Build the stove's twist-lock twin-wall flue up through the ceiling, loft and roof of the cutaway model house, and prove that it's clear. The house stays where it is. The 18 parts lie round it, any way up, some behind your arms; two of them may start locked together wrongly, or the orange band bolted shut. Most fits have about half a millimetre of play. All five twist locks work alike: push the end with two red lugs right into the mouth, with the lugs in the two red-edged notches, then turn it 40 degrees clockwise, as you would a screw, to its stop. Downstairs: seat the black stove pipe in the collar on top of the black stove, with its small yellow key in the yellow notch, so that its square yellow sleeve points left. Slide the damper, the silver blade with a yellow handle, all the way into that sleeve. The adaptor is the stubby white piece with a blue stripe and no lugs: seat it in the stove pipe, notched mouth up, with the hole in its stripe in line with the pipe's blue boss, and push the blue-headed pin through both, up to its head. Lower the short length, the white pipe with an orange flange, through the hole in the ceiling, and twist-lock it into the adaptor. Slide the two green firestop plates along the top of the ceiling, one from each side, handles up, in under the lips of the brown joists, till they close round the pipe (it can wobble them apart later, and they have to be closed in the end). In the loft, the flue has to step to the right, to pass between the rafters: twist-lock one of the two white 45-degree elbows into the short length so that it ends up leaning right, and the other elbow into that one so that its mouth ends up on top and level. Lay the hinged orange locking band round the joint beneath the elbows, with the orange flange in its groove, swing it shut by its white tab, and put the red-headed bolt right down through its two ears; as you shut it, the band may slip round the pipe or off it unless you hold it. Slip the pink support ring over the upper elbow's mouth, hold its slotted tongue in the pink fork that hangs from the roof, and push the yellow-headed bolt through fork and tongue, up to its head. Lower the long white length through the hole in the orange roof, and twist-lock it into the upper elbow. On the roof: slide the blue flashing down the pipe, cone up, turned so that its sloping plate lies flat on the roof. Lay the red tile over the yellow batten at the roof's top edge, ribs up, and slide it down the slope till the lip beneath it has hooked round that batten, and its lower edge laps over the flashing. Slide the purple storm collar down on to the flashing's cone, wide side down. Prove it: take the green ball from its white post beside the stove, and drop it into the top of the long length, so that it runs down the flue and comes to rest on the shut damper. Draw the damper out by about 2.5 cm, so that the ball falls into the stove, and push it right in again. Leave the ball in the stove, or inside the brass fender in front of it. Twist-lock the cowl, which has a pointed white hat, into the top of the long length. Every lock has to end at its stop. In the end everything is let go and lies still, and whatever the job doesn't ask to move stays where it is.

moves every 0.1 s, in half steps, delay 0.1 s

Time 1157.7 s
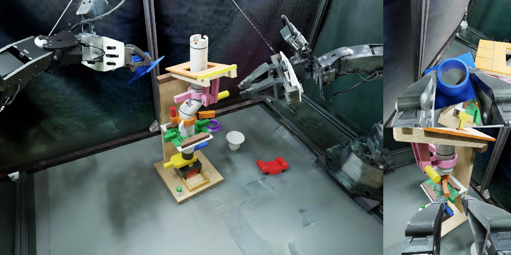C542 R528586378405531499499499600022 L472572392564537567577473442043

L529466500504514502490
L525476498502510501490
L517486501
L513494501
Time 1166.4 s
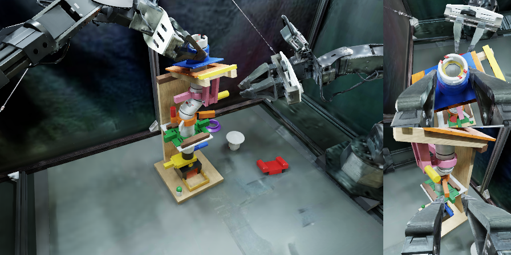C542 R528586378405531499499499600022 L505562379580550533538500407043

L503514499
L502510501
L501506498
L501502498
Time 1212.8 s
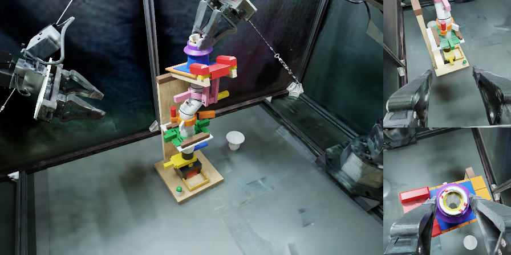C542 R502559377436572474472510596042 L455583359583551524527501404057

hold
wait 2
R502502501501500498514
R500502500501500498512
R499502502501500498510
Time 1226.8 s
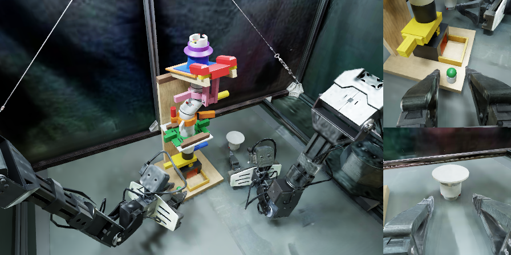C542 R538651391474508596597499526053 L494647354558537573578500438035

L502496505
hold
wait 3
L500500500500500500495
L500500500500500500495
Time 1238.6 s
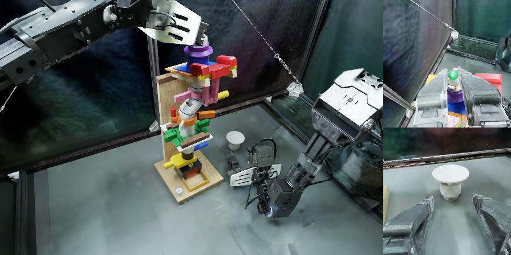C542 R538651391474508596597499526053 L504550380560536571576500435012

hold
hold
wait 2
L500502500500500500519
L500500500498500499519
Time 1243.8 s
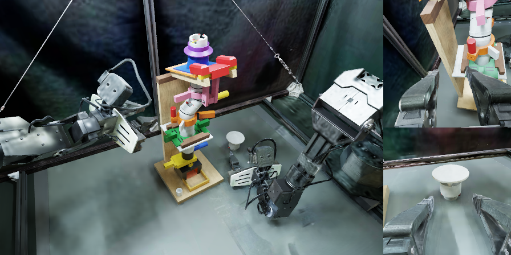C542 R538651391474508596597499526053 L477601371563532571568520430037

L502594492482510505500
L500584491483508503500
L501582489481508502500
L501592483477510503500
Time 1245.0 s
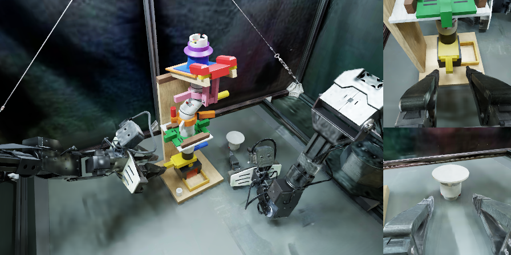C542 R538651391474508596597499526053 L482632362575548546552502414037

L489522499493496501500
L488522501493496501500
L488522501493496501500
L491516500
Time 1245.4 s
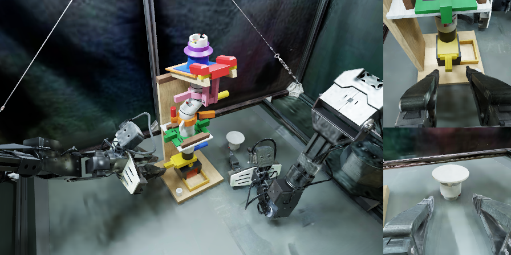C542 R538651391474508596597499526053 L481634362574549546552501415037

L496508500
L498506499
L498504499
hold
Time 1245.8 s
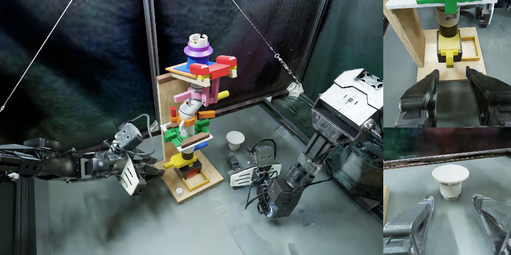C542 R538651391474508596597499526053 L481635362574549546553500415037

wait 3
L510506507500502500500
L517512510500504500500
L524510515502506501500
L526502516504506500500
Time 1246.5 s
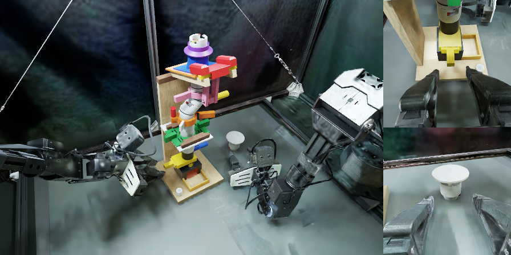C542 R538651391474508596597499526053 L481638363574550545553498415037

L523500513504506500500
L522498510504506500500
L522500510504506500500
L524500509504504500500
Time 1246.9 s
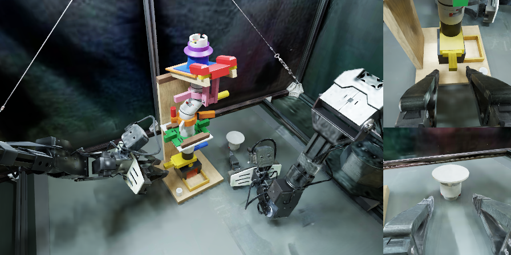C542 R538651391474508596597499526053 L483639365574550544552498414037

L524500509504504500500
L519496507
L513492506
L509492504
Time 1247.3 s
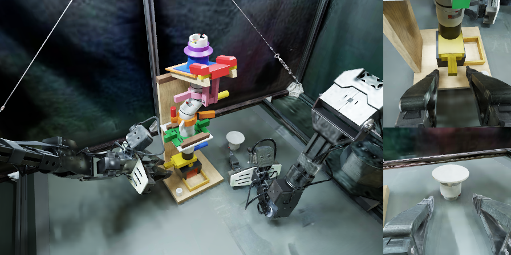C542 R538651391474508596597499526053 L485640366575550544551498414037

L509492504
L510492502
L510492502
L508494502
L504496500
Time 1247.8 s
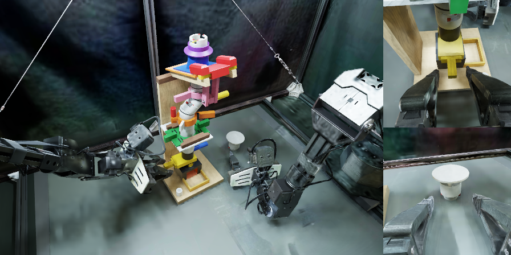C542 R538651391474508596597499526053 L486639366575550543550499414037

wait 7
L501496503
L501496503
hold
hold
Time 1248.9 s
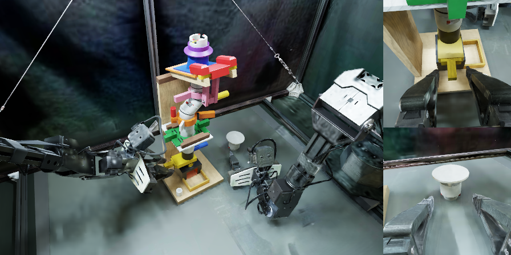C542 R538651391474508596597499526053 L486639366575550543550500413037

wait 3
L500498500500500500495
L500498500500500500495
L500500500500500500495
L500498500500500500495
L500498500500500500495
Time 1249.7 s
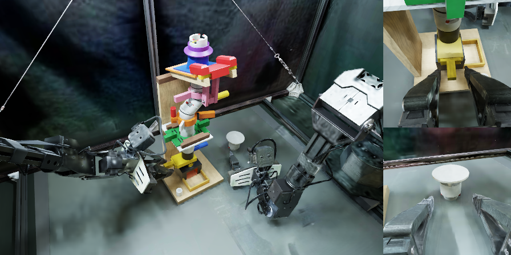C542 R538651391474508596597499526053 L486639366575550543550500413031

L500500500500500500495
L499500502500498500495
L500500500500500500495
L500500500500500500495
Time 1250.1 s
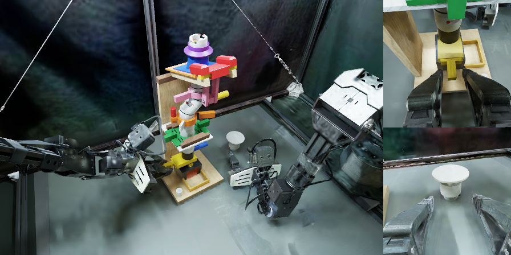C542 R538651391474508596597499526053 L486639366575550544550500413025

L500500500500500500495
L501500498500500500495
L500498500500500500495
L501500498500500500495
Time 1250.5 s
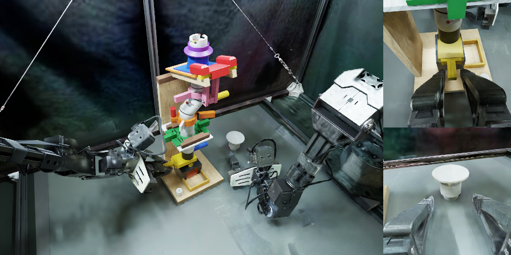C542 R538651391474508596597499526053 L486639366575550544550500413018

L501502498500500500495
L500500500500500500495
L500502500500500500495
L500502500500500500495
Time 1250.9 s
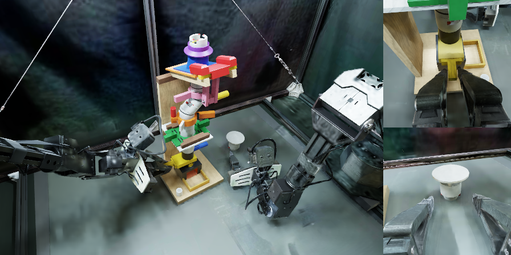C542 R538651391474508596597499526053 L486639366575550544550500414012

L500502500500500500495
L500500500500500500495
L500500500500500500495
L500500500500500500508
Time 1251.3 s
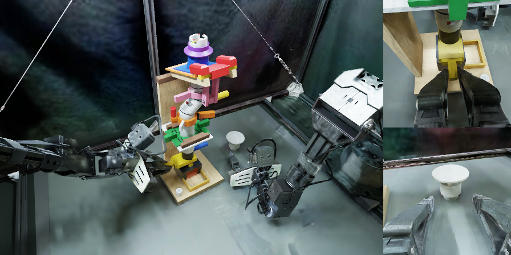C542 R538651391474508596597499526053 L486639366575549544550500414011

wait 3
L496502498
L495502496
L489502495
L484502491
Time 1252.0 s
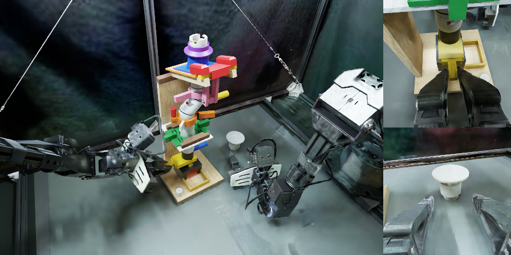C542 R538651391474508596597499526053 L486639366575549544550500413011

L481500489
L478502490
L480502491
L480502491
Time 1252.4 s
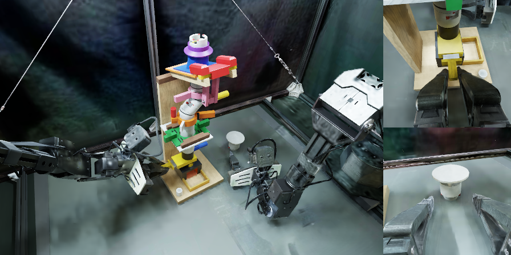C542 R538651391474508596597499526053 L484639364575549543550500413011

L479500493
L478502490
L483502494
L488502497
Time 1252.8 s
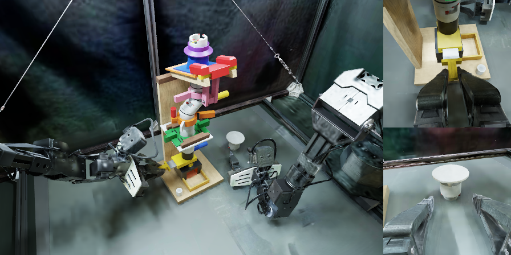C542 R538651391474508596597499526053 L482639363575549543550500413011

L492502498
L492502498
L492502498
L492502498
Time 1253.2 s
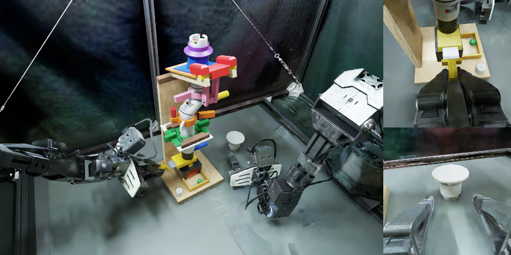C542 R538651391474508596597499526053 L481639363575549543550500413011

L494502499
L496502500
hold
hold
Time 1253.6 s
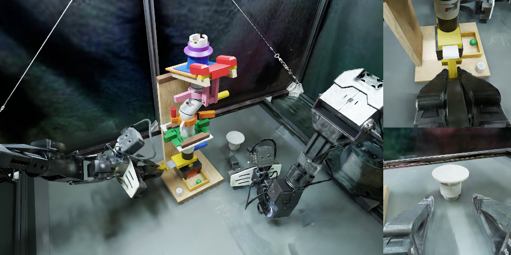C542 R538651391474508596597499526053 L481639363575549543550500413011

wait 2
L502502501
L505500504
L512500508
L519500511
L525498514
L525500512
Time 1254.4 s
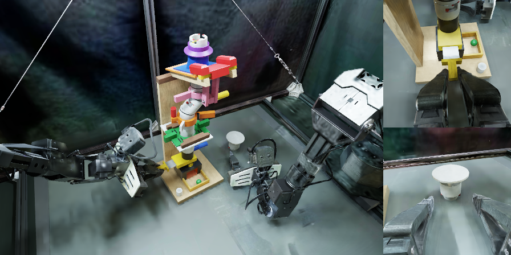C542 R538651391474508596597499526053 L482639364575550544550501413011

L525500514
L522498510
L522500510
L524500511
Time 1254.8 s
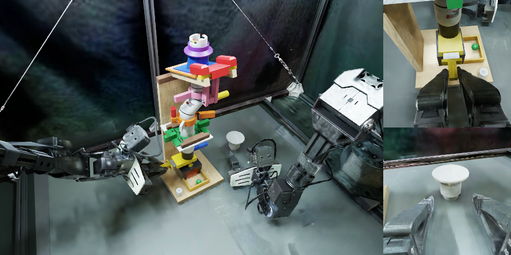C542 R538651391474508596597499526053 L484639365575550544550501414011

L520500509
L515500507
L512500503
L512500503
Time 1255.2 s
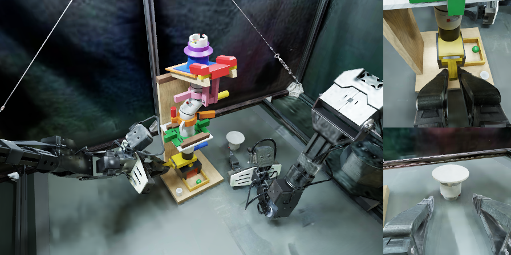C542 R538651391474508596597499526053 L485639366575550544550501414011

L512500503
L512500503
L507500503
L505500503
L504498502
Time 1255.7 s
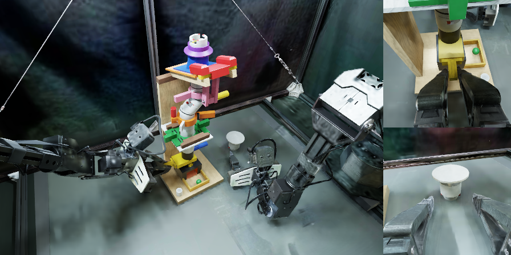C542 R538651391474508596597499526053 L486639366575550544550500414011

hold
hold
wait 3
L501502498502502501514
L500500500502500501512
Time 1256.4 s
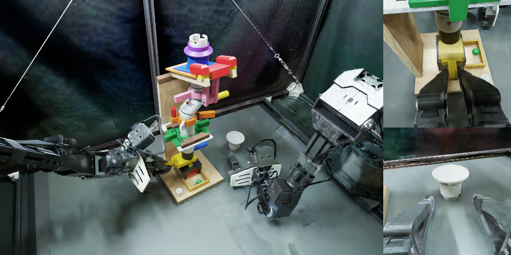C542 R538651391474508596597499526053 L486639366575550544550500414015

L501502498499500502507
hold
hold
hold
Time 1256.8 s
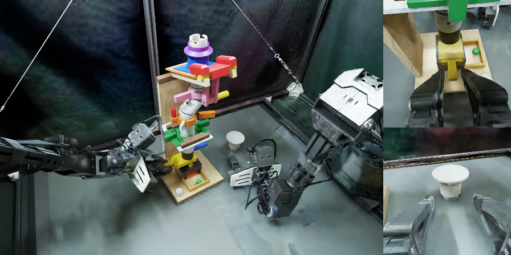C542 R538651391474508596597499526053 L486639366575550544550501413022

hold
hold
hold
hold
hold
L500496500
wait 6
R500500509489490495508
R500500515479484493508
R497498521473478492505
R498496523473478492500
